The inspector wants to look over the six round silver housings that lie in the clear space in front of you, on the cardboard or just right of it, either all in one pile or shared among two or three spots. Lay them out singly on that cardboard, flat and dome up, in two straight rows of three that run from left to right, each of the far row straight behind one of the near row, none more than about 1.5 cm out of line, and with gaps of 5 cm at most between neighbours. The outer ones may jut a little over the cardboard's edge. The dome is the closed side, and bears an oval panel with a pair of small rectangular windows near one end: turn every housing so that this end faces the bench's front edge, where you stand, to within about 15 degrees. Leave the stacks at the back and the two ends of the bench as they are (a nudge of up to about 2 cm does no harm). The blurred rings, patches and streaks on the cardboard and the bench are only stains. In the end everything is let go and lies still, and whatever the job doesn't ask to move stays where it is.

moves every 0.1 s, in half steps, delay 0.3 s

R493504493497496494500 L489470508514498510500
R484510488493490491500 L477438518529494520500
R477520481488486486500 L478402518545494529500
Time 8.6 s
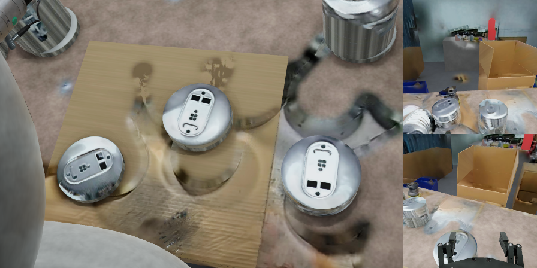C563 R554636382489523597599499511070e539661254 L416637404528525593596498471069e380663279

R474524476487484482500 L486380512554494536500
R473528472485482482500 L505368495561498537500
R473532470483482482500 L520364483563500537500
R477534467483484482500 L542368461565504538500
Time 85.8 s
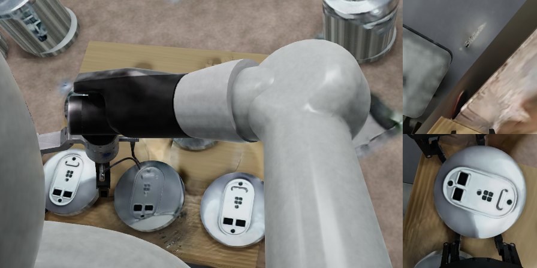C563 R412717332468595498492499600056e501618312 L379717322521597511456499590054e324597278

R498466498498502502492 L494468499500500500492
R496440501 L498442500
R522452511500500502513 L526456512502498500514
R553478516500502502514 L549482514502498500515
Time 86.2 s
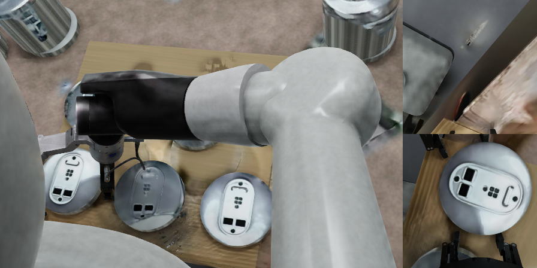C563 R414717331467594497489500599057e505620312 L378716321523597510457500590056e324597276

R585492537500504502510e580500493 L580492532502504500510
R602494553e585496488 L599494551
R607492562500506502500 L607494560502506500500e541532607
R607492564502506500500 L604498558500508500500e549540593
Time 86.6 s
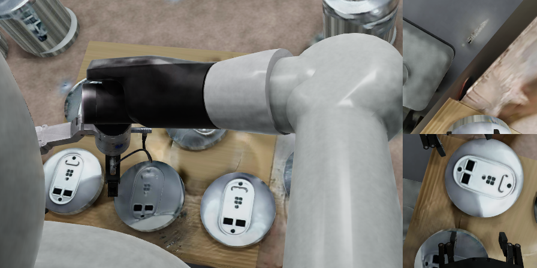C563 R421710332466594496489500599068e513616313 L384710323523597511456500590067e324597276

R611498563 L607502552
R613500563502506500500 L608498558
R615498563502506500500e555490479 L607496560502504500500
R617498562 L606498558502506500500
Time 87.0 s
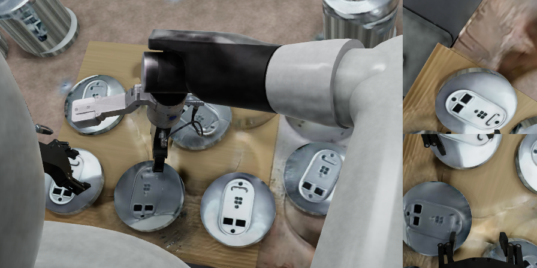C563 R443709343465594497491500600069e528613311 L405709334523597510458500591068e333602297

R596496556500506500500 L593498550
R583496550502506500500 L582498544
R566500536 L562498535
R555500530 L549498527500504500500
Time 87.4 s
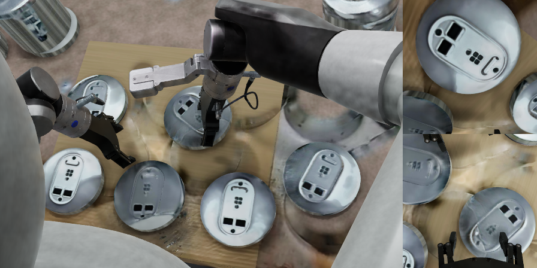C563 R465709355465594497493500600069e538611307 L426709346523597510460500592068e347607313

R529500518 L525500514
R511500508 L509498507
L501496504
L498496502
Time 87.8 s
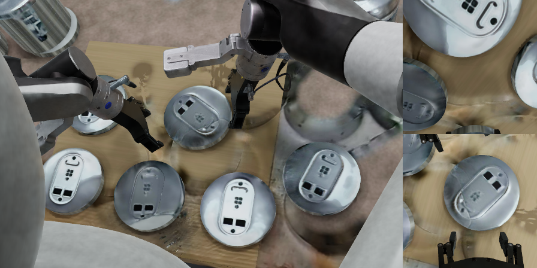C563 R477709361465594499495500600069e542609306 L438709352524597509462500592068e358609320

L500496502
hold
hold
hold
R501502492500512498500 L497500509500510500500
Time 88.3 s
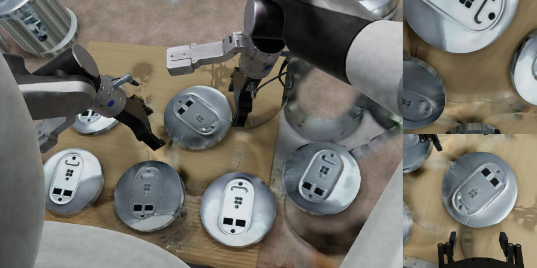C563 R478709362465594499495500600069e542609305 L438709353524597510462500592068e359609321

R500502486500524498500 L495500517500522498500
R496498474500536500500 L493500532502536498500
R491494469500546500500 L492500538502546500500
R488494463498548502500 L495500543502548500500
R484496464498548502500 L497500545502548500500
R482498464498548500500 L501502542502548500500
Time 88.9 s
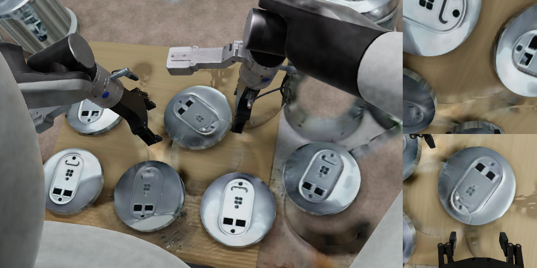C563 R479709359469595506517499599069e547611302 L438709356527596504482501598068e361605323

R476498463498548500500 L505502542502548500500
R472498466498548502500 L508502539502548500500
R470500466496548503500 L512502539500548500500e578492520
R471502468496542503500 L513504532500542500500e578496518
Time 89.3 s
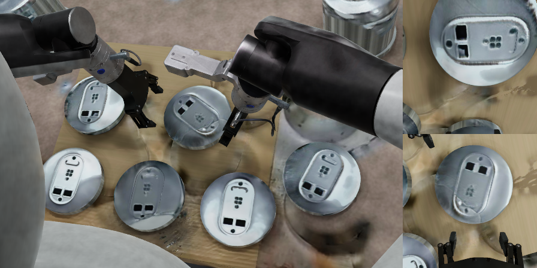C563 R477709352475595517552498586069e552619295 L438708365528596494519500598068e370600327

R467500473497536505500 L511502533502536502500
R473500480499526504500e488512500 L509502521500528502500
R476498488501520504500e494488515 L508506513500522500500
R493496497500510498500 L503506506500512500500
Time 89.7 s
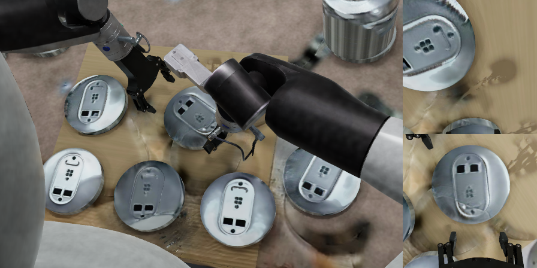C563 R474709347483596524577498564069e550634288 L441708372526595485550500587068e383600331

R496496499 L500506500
L498504498
L498504498
L498504498
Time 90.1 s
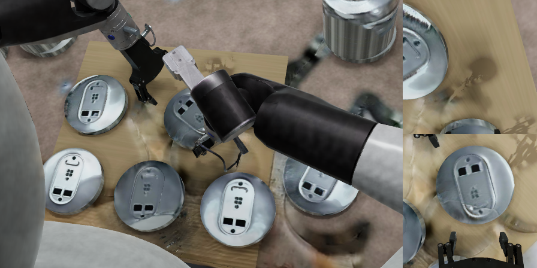C563 R470709345484595525585500553069e548636288 L443708374525595482560499580068e389603331

L497504496
hold
hold
hold
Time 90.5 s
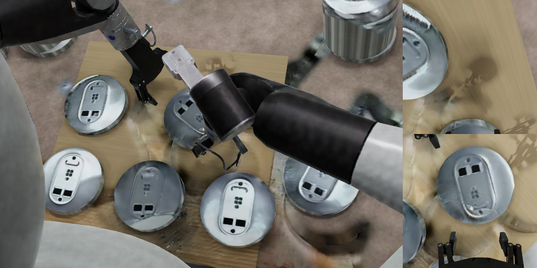C563 R470709345484595525585500553069e548636289 L443708374524595482560499580068e390603331

R496510503 L501510496
R493520507 L505520493
R494532501 L503530493
R497538496e497492509 L502536498
R497534496e498488512 L502532498
R499524504 L505524495
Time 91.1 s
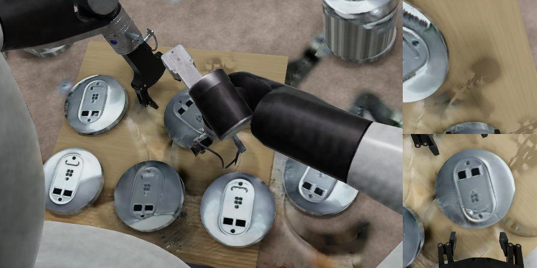C563 R470711346484595526584500554069e547636289 L443711373524595482561500580068e390605331

R491512507 L509512494
R489508508 L511504490
R486502512 L514502488
R486498514e487486520 L514498486e507486503
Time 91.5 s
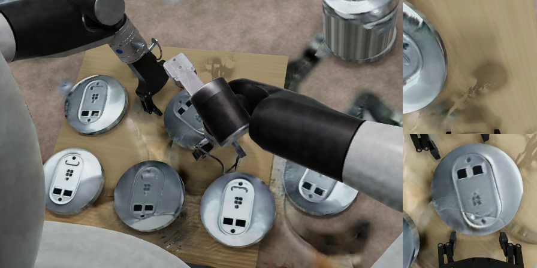C563 R469717347484595525585500553069e546635291 L444717372524595482561500580068e392608331

R490494512502500500495e495480519 L510498488500500500495e507488503
R492488511504500501495 L511498490498502500495
R493488509504500501495 L513498490498502498492
R493488509502500502506 L514498488497502496492
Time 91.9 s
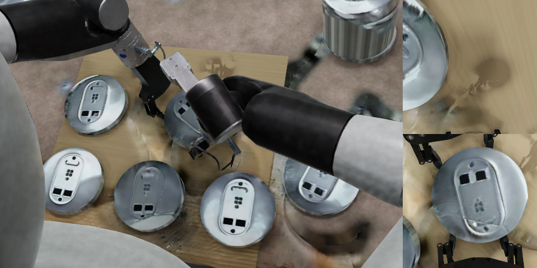C563 R467718348485596524584500554070e543635293 L445717371523596483560499580068e393607331

R493484509 L514494488497502496492
R491478509 L514490488497502496493
R491472509e506480509 L514482488497502496493
R489466510505500505500e508476511 L514478488497502496495
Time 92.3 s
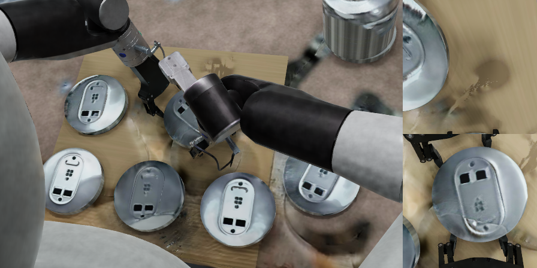C563 R467717348486596524584499554068e543633294 L444717372523596484560500580064e393607331

R492474511505500503500 L517484489
R491486509 L518492487
R491490509504500501506 L518496487
R491490509 L518496487495502497507
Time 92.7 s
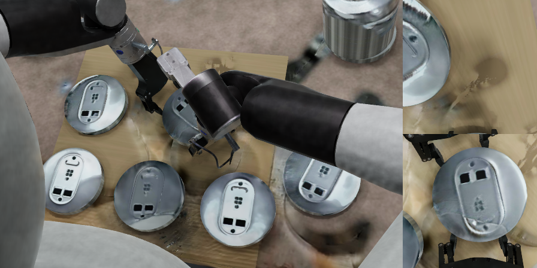C563 R467714348485596524584500554067e544631295 L444715372522596484560499580060e392605331

R491492507 L518496487
R491492507 L518498487
R491492507 L518498485
R491492507 L518498485
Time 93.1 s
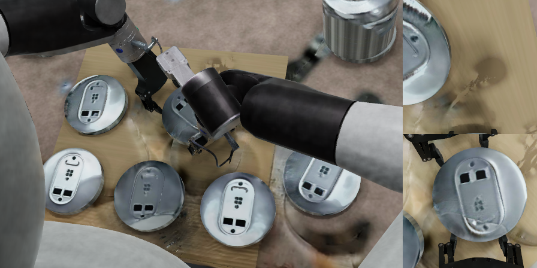C563 R467714348486596524584499554067e544630296 L444714372522596484560500580059e392604331

R491492507 L518498485
R491492507 L518498485
R491492507 L518498485
R491492507 L518498485
R491492507 L518498485
R497492509503494504500 L520498483497496496500
R504492510503488504500 L521498478497490494500
R514490512500478502500 L524496474497478492500
R519492515500470500500 L526494470495470493500
R521490515500470502500 L529490469497470492500
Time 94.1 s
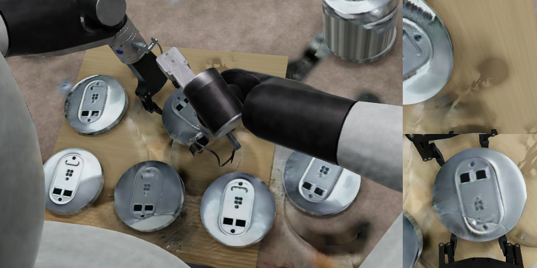C563 R468714348485596524582499557066e545629296 L444715371522596484558500582059e391604331

R521492515500470502500e511442518 L532488471497470492506
R519492515500468500500e506436523 L534488470497470492500
R517488520502466500500 L534488472499470492500
R513490516502466502506 L532488473499470492500
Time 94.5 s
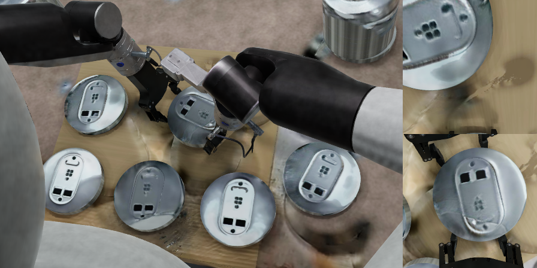C563 R474714349481596518569500573066e548623297 L445715367527596489538500592058e385602331

R510492515500466502500 L532488473499470492500
R508494513500466502500 L534490472499470492500e470516491
R506494513500466502500 L534490472499470492506e470522491
R506494511498466500500 L536490472497468492500
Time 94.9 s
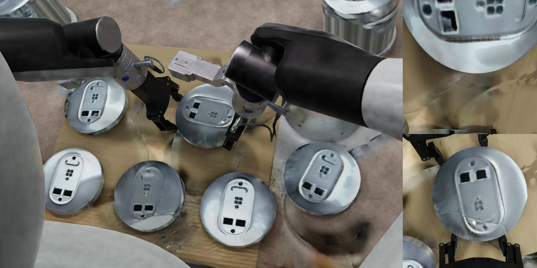C563 R480714352479597513549499587065e549613300 L448715363530595496515499599057e379602330

R504496510500464500500 L534488474499468492500
R502496510500464502500 L536488474501470492500
R501498506498464500506 L536488474501470492500
R501498506498466500500 L539488478501470492500
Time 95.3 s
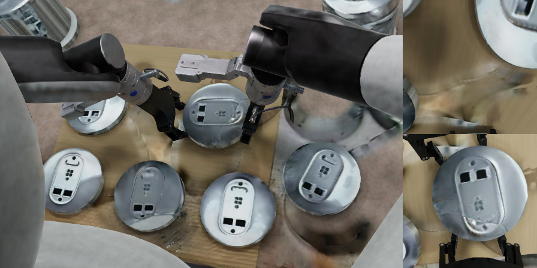C563 R485714356478597507528499596064e546606303 L451715358532595504490499600056e374606328

R499500506498466500500 L539490478501470492500
R497500505498464500500 L541488479501468492506
R497500505498464500500e481508509 L539488480501468494500
R496502503498464500500e481512509 L542488483501470494500
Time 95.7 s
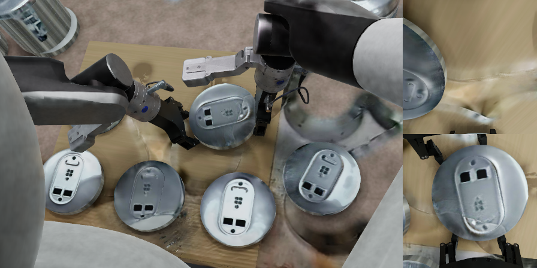C563 R489714359478598502504499600063e543603306 L455715353532594512467499594056e371612326

R492504501496466503506 L540490485503470493500
R492504501496464503500 L541490487503468493506
R493506497496464501500 L544488485503468493500
R493508495498464500506 L545488489503468493500
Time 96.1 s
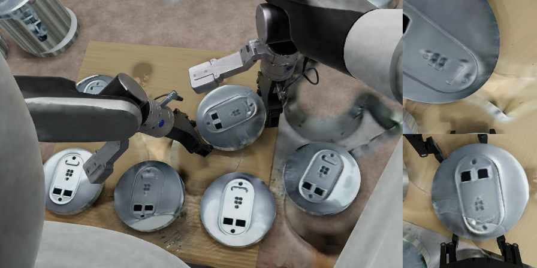C563 R492714362481598498479498598061e539604308 L461715349530593520446499584054e372619324

R493508495498464500500 L545488489503468493500
R493508493496464499500 L545488493505468493500
R491510493496464499500 L543488493505466495500
R489512492496464501500 L542488495503466495500
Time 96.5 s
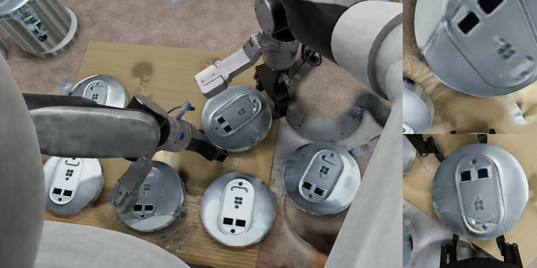C563 R494714365483598494456498590060e534605310 L466715345525593528427499568053e376626322

R490512489496464501500 L544490497503468495500
R490510489496464499500 L543490501505466495500
R490512487496464499506e482520503 L541490502505466495500e561508498
R490512485496470501500e488520500 L535490505506472497500e556496505
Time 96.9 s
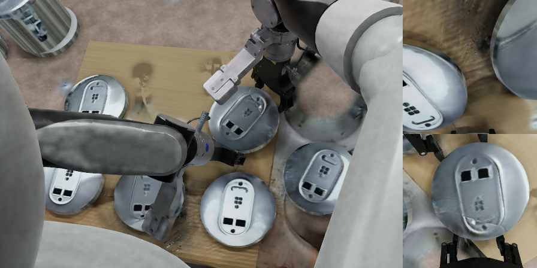C563 R495714368486599491436498577059e529606312 L473715341519592535413499549053e385633320

R486510486496476503500 L526490512506478499506
R486508486496480503500 L519490517506482499500
R485510484496484503500 L515492516504486499500
R487514482496490503500 L509496517504492499500e520478513
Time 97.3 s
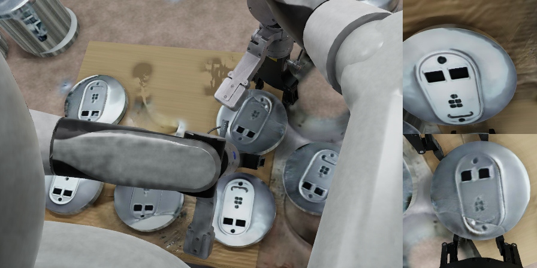C563 R496714369491599489421500561058e525609313 L480715338512591539404500529052e396636319

R487518480494496501500 L505498517e513472518
R489516482 L503492522506500499500
R487512480496496503500 L503492520
R487510480496496503500 L503490520
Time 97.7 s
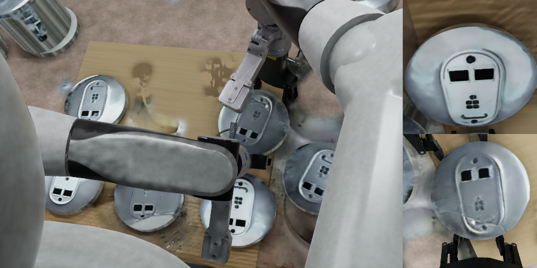C563 R496715370492599489417499555058e524609313 L482715338509591540402500522052e400636319

R489508482494496503506 L505490519
R489508482494496501500 L505490519
R487508482494496501500 L503490520
R487508482496496503500 L503490520
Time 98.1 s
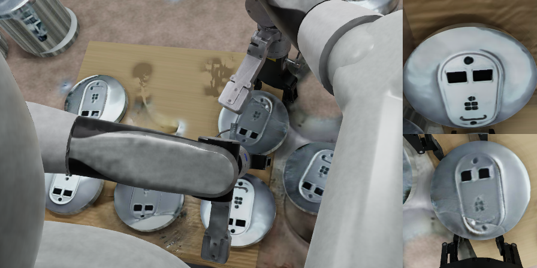C563 R496715370492599489417499555058e524610313 L482716338509591540403499522051e401634320

R487510482496496503500 L503490520
R489508480494496503500 L503488520
R489508480494498503500 L503488520
R487508482494498503500 L503490520
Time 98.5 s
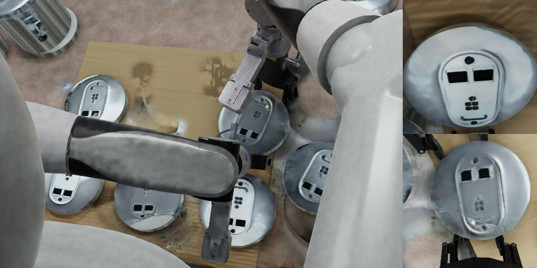C563 R496715370492599489416499555057e523610313 L482716338509591540403500522051e401634320

R487508482494496503500 L503490520
R487508482496496503500 L503488520
R487508482 L503488520
R487508480494496501500 L503490520
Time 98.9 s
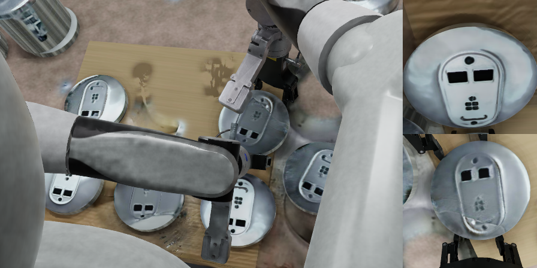C563 R496715370492599489417499555057e523610313 L482716338509591540403500523051e401634320

R487508482494496501500 L503490520
R487508482494496503500 L503488520
R487510480496496503500 L503488520
R487510480 L503490520506498497506
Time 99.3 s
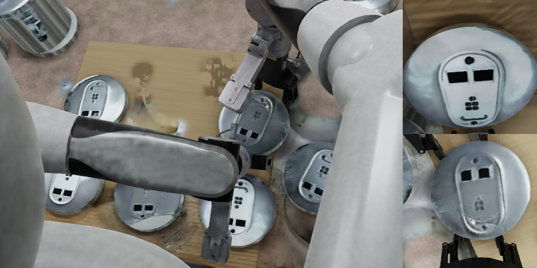C563 R496715370492599489417500555057e523610313 L482716338509591540403500522051e401634320

R489508480494496503500 L503490520
R489508482494498503500 L503488522
R487508482494498503500 L503490520
R487510480494496503500 L503490520
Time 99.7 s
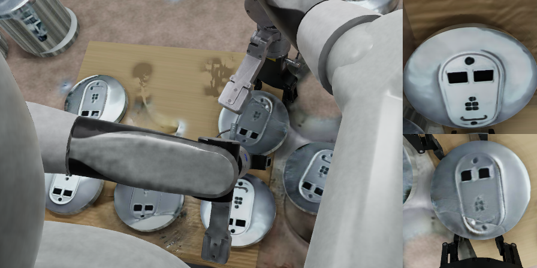C563 R496715370492599489416499555057e523610313 L482716338509591540403500522051e401634320

R487510480494496503500 L503490520
R487510480494496503500 L503490520
R482514477494486503500 L506494513504488499500
R478518473494476503500 L511498506504478499500
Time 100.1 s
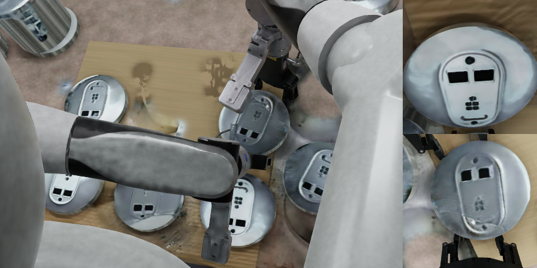C563 R496715370492599489417499555057e523610313 L482716338509591540403500522051e401634320

R488512486494482501514 L510502498504484497514
R500502500494492501500 L503504493504494497500e515486508
R503500504498498500496 L499500494502498500496e510474515
R503500506500500498492 L499492496502502502492
